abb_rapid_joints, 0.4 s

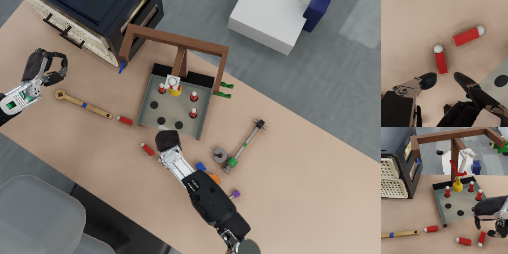R joints -68 -53 63 -101 26 18 44, 351 -114 52, 7 3 -100, 67 74 7, 24, tips 23 26 159, 9 59 150, -2 34 79, -16 33 80, -26 24 71. L joints -37 48 -29 -88 8 33 27, 494 285 95, 80 -16 -58, 56 54 63, 0, tips -24 40 154, -10 48 144, 2 34 81, 17 32 80, 27 23 72. Camera 226 -231 1097, 21 8 -97, 39 -92 1
T_ROB_R: MoveAbsJ [-68.3,-52.7,62.9,-100.8,25.6,18.2,44.3], vmax, fine, tool0;
T_ROB_R: g_MoveTo 23.9;
T_ROB_R: Set_thumb [23.0,26.2,159.3];
T_ROB_R: Set_index [9.1,58.6,149.6];
T_ROB_R: Set_middle [-1.9,33.9,79.2];
T_ROB_R: Set_ring [-16.1,33.2,79.7];
T_ROB_R: Set_little [-25.7,24.4,71.3];
T_ROB_L: MoveAbsJ [-36.6,48.0,-28.6,-87.6,7.6,33.3,27.5], vmax, fine, tool0;
T_ROB_L: g_MoveTo 0.4;
T_ROB_L: Set_thumb [-23.9,39.9,154.5];
T_ROB_L: Set_index [-10.0,47.9,144.2];
T_ROB_L: Set_middle [1.5,33.8,80.7];
T_ROB_L: Set_ring [17.0,32.3,80.3];
T_ROB_L: Set_little [26.5,23.4,71.8];

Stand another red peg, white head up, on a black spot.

T_ROB_R: MoveAbsJ [-76.5,-52.6,73.9,-103.4,28.3,17.3,44.5], vmax, fine, tool0;
T_ROB_R: g_MoveTo 31.3;
T_ROB_R: Set_thumb [23.0,26.7,159.2];
T_ROB_R: Set_index [9.1,58.1,149.5];
T_ROB_L: g_MoveTo 0.0;
T_ROB_L: Set_thumb [-23.9,39.4,154.8];
T_ROB_L: Set_index [-10.0,47.6,144.1];
